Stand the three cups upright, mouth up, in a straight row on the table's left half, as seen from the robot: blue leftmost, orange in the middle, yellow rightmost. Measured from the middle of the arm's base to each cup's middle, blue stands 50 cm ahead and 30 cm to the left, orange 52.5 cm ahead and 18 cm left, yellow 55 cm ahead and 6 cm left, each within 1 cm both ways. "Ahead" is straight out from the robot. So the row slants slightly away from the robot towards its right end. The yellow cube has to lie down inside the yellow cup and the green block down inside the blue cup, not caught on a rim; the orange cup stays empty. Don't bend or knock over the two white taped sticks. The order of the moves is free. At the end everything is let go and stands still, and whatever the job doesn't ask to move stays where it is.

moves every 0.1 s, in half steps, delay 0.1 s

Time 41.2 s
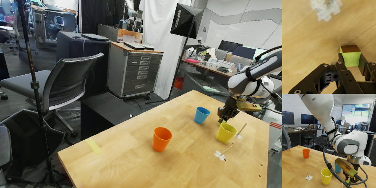C526 R644604418500600500402500482029e646468324

R500446487
R494416479
R488390468
R476380441
R465378415
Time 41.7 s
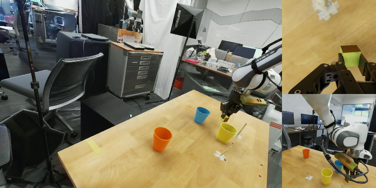C526 R643593417499600502402500482029e645460319

R451404382493500498490
R442430357493502498490
R440458347494502496490
R443474350
R459494381
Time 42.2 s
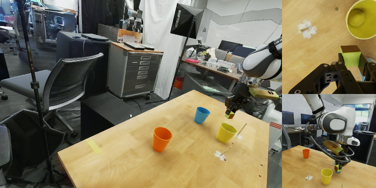C526 R632579399498600500402498481029e643443306

R474508411
R492508450
R503504480
R507498495
R504494505
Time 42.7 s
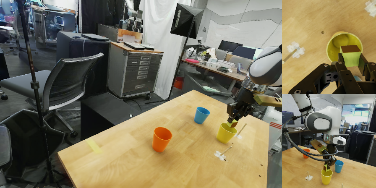C526 R627580384499600499402499481029e641437299

R503492508
R503494508
R502494506
R501496504
hold
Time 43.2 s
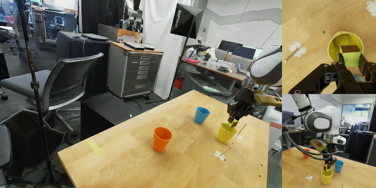C526 R627579385500600500402500482029e641436298

hold
hold
hold
hold
R496510506
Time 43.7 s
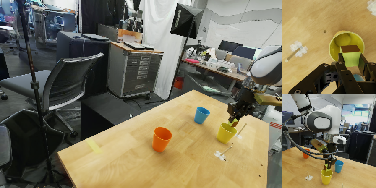C526 R628579385500600500402500482029e642436299

R493520511
R494534513
R496548512
R497560514
R495568515
R493566515
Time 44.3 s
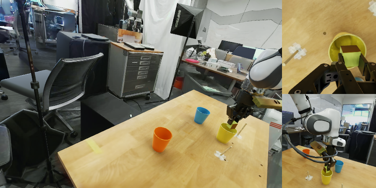C526 R628583384501600500402501482029e641438300

R494562517
R492554518
R492548518
R492542518
R492538518
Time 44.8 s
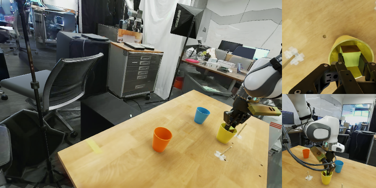C526 R628591384501600500402501482029e640442305

R493534511
R494532506
R494526506
R494522506
R495518508
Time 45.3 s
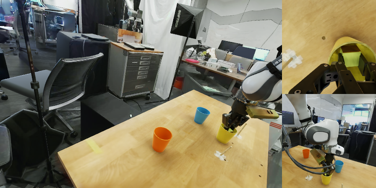C526 R628594384501600500402501483029e639444306

R495516508
R495514508
R495514508
R496514508
R496512508
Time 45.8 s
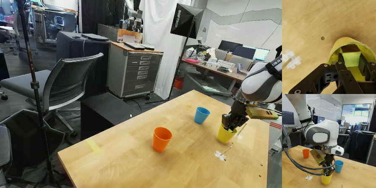C526 R628595384501600500401501483029e639445307

R498508507
R498502505
hold
hold
hold
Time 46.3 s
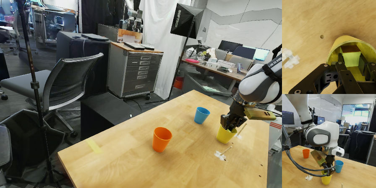C526 R627597385500600500402500482029e638446308

R501498497
R501498497
R501498497
R501498497
R501498497
R501498497
R501498497
R501498497500500500514
R501498496500500500505
R501496496500500500505
R501496496
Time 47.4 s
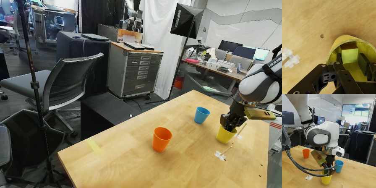C526 R627597385500600500402500482034e638446308

R501492491
R503488486
R503478486
R503470486
R504458488
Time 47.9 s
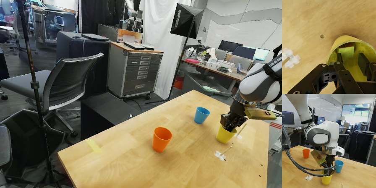C526 R627596385500600500402500482034e639446307

R504450488
R503446490
R504444494
R508458493
R509472490
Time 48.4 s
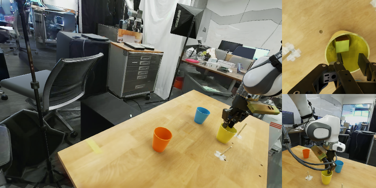C526 R626588386498600501402498482034e640442304

R510486488496498495500
R512494485496498495500
R512496487498498494500
R510496488498498494500
R509494490
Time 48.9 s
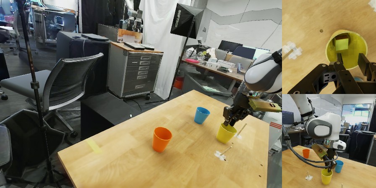C526 R626586386498600501402498482034e641440303

R504494492
R501494496
hold
hold
hold
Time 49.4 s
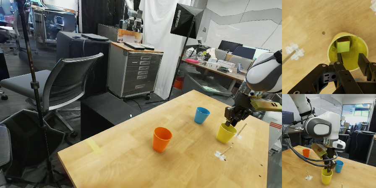C526 R627585385500600500402500481034e640440302

hold
hold
hold
hold
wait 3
R501502502500500500540
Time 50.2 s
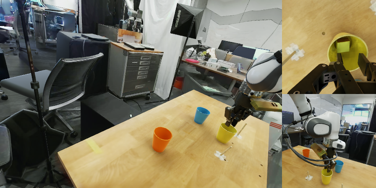C526 R627585385500600500402500482034e641439302

R501504502500500500540
R501504502500500500540
R501504502500500500540
R501504502500500500533
R501504502500500500524
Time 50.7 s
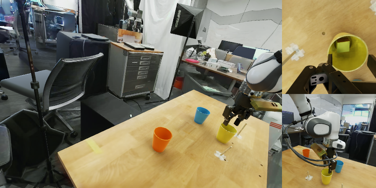C526 R627585385500600500402500482068e641439302

R501504502500500500515
R501504502500500500506
R498514507
R497522514
R497534514
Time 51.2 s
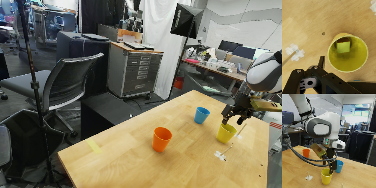C526 R627586384500600500402500482088e640440302

R495546517
R494550519
R490550521
R489542521
R487534522
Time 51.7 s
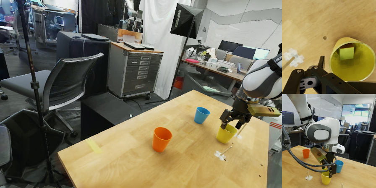C526 R629593384502600498402501481088e639443305

R488526515504502505500
R489520510504502505500
R488514509504502505500
R487510511504502505500
R487506511505502507500
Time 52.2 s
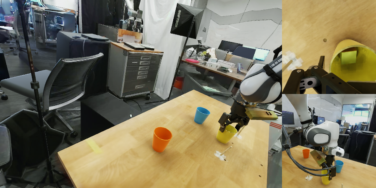C526 R629597383502600498402502481088e638446307

R488504513505502507500
R488504513505502507500
R490504512504500505500
R491504510
R494504506
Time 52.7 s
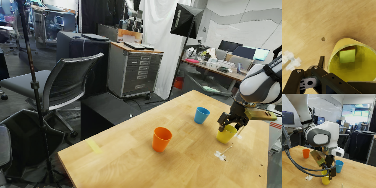C526 R628597384501600499402501483088e639446308

R496502506
R498502505
hold
hold
hold
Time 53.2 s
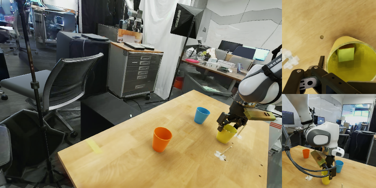C526 R627597385500600500402500482088e639447308

hold
hold
R501498497500500500460
R501498497500500500460
R501498497500500500460
R501498497500500500460
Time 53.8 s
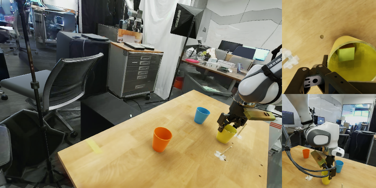C526 R627597385500600500402500481077e639447308

R502488493500500500460
R504480488500500500460
R502460487
R499440485
R487402477
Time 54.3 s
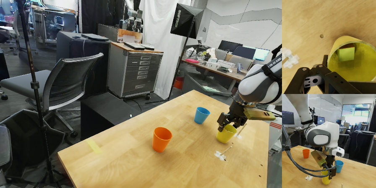C526 R627597386500600501402500481077e639446307

R479374465
R452362445497494497490
R434362428497492497490
R403390410496484495490
R383416396496480495490
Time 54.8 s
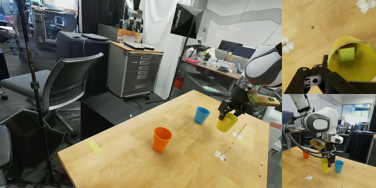C526 R617578384498600502403498477077e639437298

R368456388498474494490
R358484386498470494490
R361518387498468494490
R364538394498470494490
R387564418500476494490
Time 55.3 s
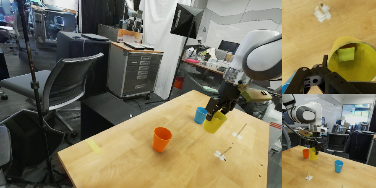C526 R588572366497600500410497457077e634432289

R405586439502482495490
R436594466504488494490
R455594487504494494490
R473580501502498495490
R481566507
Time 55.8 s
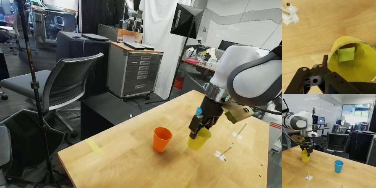C526 R572587353498600498415498447077e625438290

R486550509
R490538508
R492528507
R494522506
R498518501
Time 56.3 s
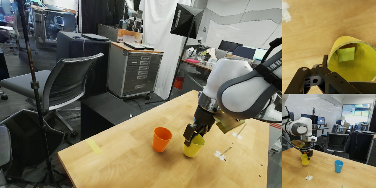C526 R571595354499600498416498446077e620445294

R503514497
R503510497
R501504497
hold
hold
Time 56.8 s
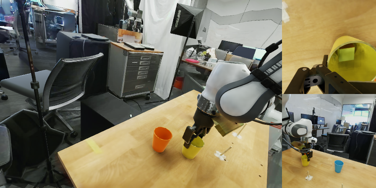C526 R571598354499600499416499446077e619446295

hold
R501500497504504499514
R501500497504504499510
R503500497502502499510
R504500494502500499506
R507490491
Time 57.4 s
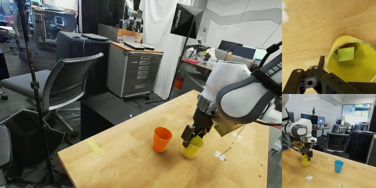C526 R571598354499600500415499448087e619446295

R510482488
R511460490
R510440492
R519422518
R534412541
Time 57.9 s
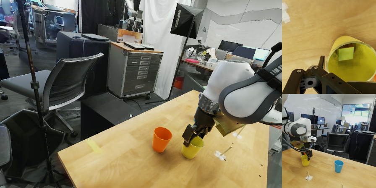C526 R571595354499600501415499447087e621444294

R561420586497502497500
R583434623496502495500
R596450652494500496500
R598464664495500498500
R593474668495500498500
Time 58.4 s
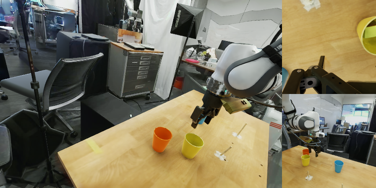C526 R582583372499600502413500451087e628441296

R587484668
R580490669493500498500
R576492668494498500500
R566500657494498500500
R557510645494496502500
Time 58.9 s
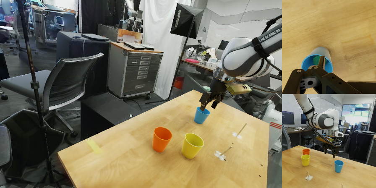C526 R601578401501600502411502454087e635447307

R533530607494496502500
R515546576494494502500
R497540544494494502500
R487526524494494502500
R484510514495494504500
